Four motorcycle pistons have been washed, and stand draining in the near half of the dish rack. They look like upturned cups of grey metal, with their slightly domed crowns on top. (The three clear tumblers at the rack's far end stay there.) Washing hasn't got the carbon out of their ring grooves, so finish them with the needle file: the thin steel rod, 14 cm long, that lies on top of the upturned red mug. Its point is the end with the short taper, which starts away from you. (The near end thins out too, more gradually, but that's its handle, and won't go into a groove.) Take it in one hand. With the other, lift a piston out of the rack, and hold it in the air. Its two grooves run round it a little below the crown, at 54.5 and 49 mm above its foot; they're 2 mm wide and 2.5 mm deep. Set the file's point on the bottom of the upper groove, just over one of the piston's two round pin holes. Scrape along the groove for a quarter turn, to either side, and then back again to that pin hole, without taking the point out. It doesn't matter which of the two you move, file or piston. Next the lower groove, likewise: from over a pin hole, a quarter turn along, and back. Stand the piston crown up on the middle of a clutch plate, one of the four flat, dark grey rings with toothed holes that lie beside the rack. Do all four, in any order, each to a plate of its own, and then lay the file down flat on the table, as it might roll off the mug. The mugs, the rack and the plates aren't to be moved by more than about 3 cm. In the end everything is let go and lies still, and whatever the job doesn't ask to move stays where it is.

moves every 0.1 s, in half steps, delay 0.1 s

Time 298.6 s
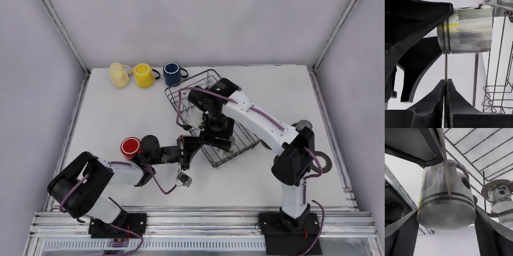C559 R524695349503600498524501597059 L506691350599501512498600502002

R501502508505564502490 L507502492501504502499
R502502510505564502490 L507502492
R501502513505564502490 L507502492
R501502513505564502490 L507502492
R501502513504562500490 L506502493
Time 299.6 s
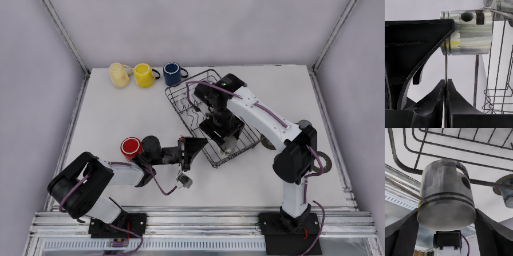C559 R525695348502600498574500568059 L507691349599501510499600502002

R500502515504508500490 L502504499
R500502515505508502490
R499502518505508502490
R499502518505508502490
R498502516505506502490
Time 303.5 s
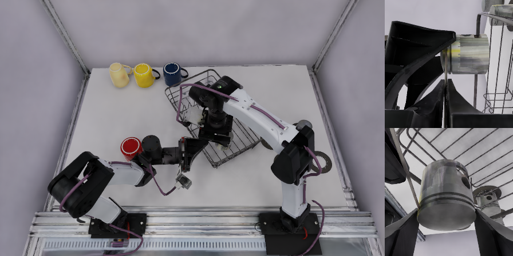C559 R522696354499600503513497599059 L507691348600502507498600503001

R506498493494430492490 L483498530504486498500
R506498495494430492490 L481498531504486500500
R506498495496432491490 L481496531504486500500
R506498495495432489490 L479498531504484500500
R508498494495430489490 L479498531504484500500
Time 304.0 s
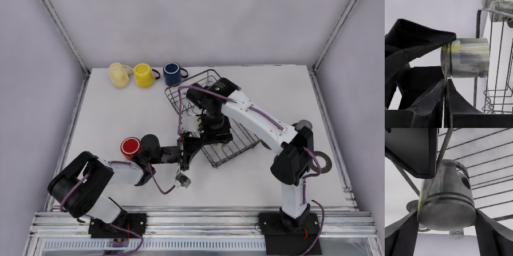C559 R520696357498600503476496597059 L506691349600502509498600503001

R508498494495430489490 L478498534504484498500
R508498494495430489490 L476498535504484498500
R508498494494430487490 L476498535504482500500
R510498493494430487490 L476498535504482500500
R512498492494436487490 L476498535503482501500
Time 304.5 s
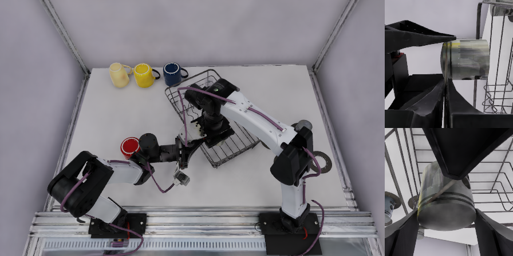C559 R517696360497600504443495582059 L504691351599502511498600503001

R514498492494440487490 L476498535503482501500
R518498487492460488490 L477498532503484501500
R521500484492476488490 L479498531503484501500
R524500480492488488490 L480498529503484501500
R525500478492492488490 L482498528503484501500
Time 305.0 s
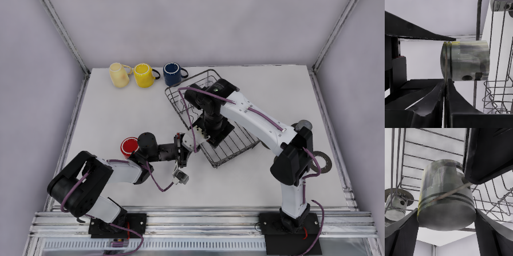C559 R515696361496600504425494566059 L503691352599502512498600503001

R526500480492494488490 L484498527503484501500
R528500479492494488490 L484498527503484501500
R528500479492494488490 L484498527503484501500
R528500479492496488490 L484498527503484501500
R528500479492496488490 L485498524502486499500
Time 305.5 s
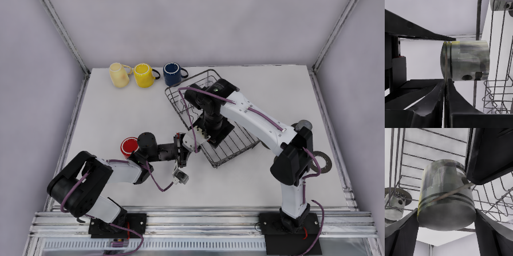C559 R515696362496600504423494564059 L503691353599502513498600503001

R525500478492498488490 L487498524502486499500
R525500478491500489490 L488498523502488499500
R525500478491500491490 L489498520502488499500
R517500484493500494490 L494498511502494499499
L508496488504506498500
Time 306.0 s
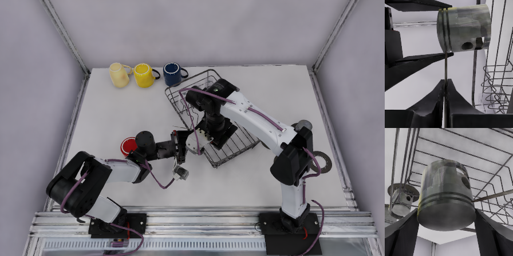C559 R519696359503600500422502563059 L499692358597503523497600503001

R492498506504500505490 L515494476504514498500
R487498510505500506490 L516494473504514498500
R487498510505500506490 L514494474504514498500
R487496510506500508490 L511494480504512498500
R489496509507500506490 L508494483504510498500
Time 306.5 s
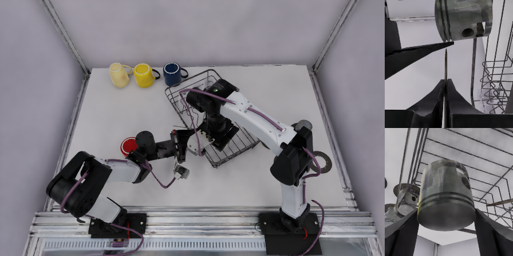C559 R520696358504600498422504563059 L499692358597503524496600502001

R493496508504500505490 L504494489504506498500
R496496506 L502494495
R499498503 L501496497
hold
hold
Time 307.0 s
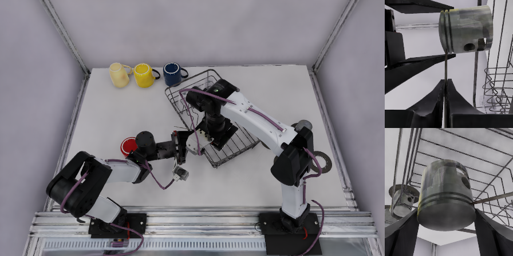C559 R519696359502600500422501563059 L500691357598502520497600504002

R503498512502488499490 L494500507500496500500
R506498519502478499490 L492500510
R512498526500476500490 L487500515500494500500
R516498526500482500490 L486500517500494500500
R517498523500488500490 L486500517500492500500
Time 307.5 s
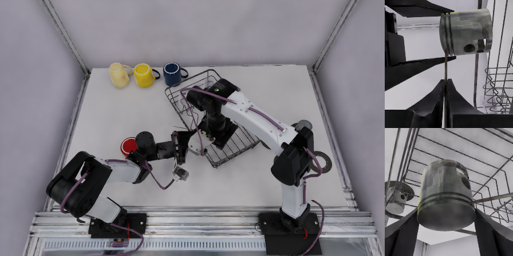C559 R519696360502600500417501556059 L500691357598502520497600504002

R515498518500494500490 L486500517500492500500
R510498513 L487500515500494500500
R509498509 L487502515498494501500
R508498507 L489502514498494501500
R508498503500510500490 L493504510490496498500
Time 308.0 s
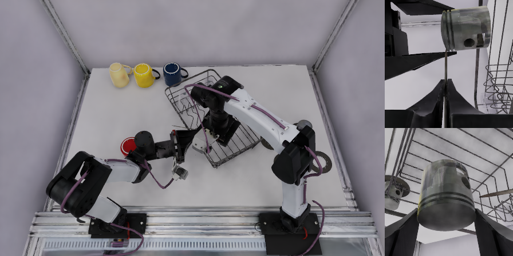C559 R520696362502600500415501553059 L499691358598501521497600505002

R508498499500522500490 L498506505485498496500
R505498496500522500490 L499506503486498498500
R501498493500520500490 L501508502486498498500
R500498496500514500490 L501508502488498499500
R501498497500510500490 L499508503491498500500
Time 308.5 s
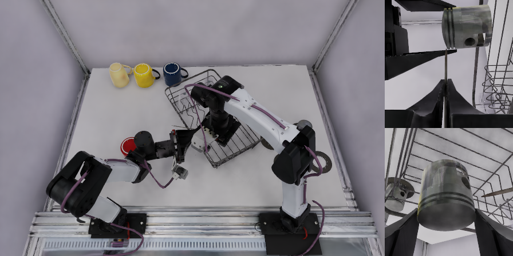C559 R521696362502600500418501558059 L499691358598501521499600502002

R501498497500508500490 L498506505491498500500
R501498497500508500490 L498506505491498500500
R499498498500506500490 L498508505491498500500
L498506505494498501500
L499506503
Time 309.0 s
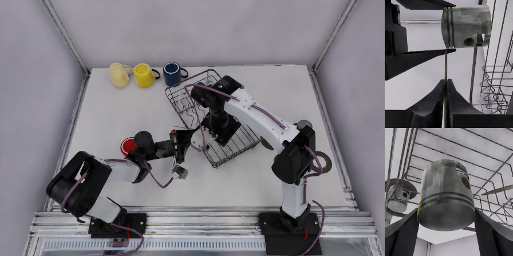C559 R521696362502600500420501560059 L499691358598501521499600499002

L499504503
L499504503
L499504503
L499504503
hold
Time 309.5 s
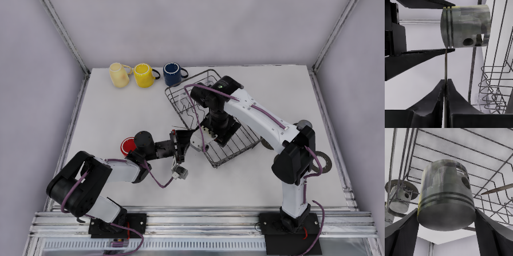C559 R521696362502600500421501561059 L499691358598501521499600498002

hold
hold
hold
hold
hold
hold
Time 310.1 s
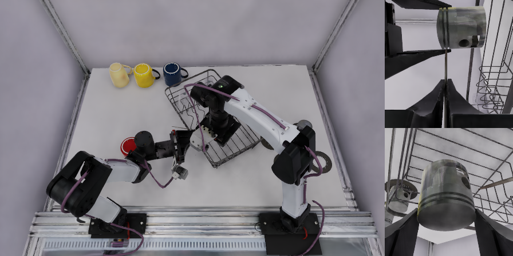C559 R521695362501600501421501561059 L499692358598502521499600497002

R494502492 L499498503499500498499
R487502486 L497498503497498499499
R487502486 L497498503
R488502488 L501498502
R494502492 L504498498500500500500
R494502492 L505496496
R494502492500506500490 L505496496500502500500
